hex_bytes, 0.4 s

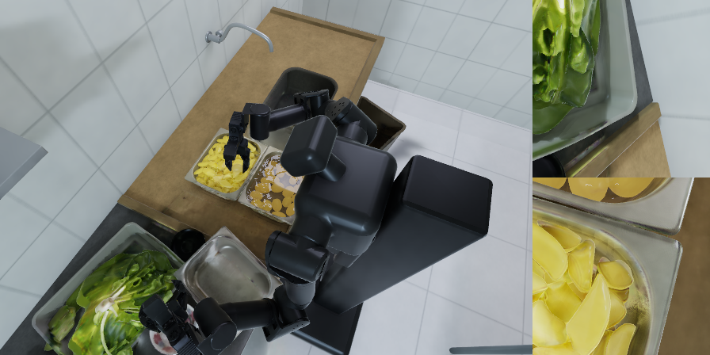R -126 1140 705, -6 97 -23, -98 -1 19, 52. L -350 1039 176, -55 57 62, 75 0 66, 103. Camera 1281, 0 86 50, 100 0 0

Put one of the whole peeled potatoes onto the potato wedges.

797A8C8337ED8308938F1800800800800800800000
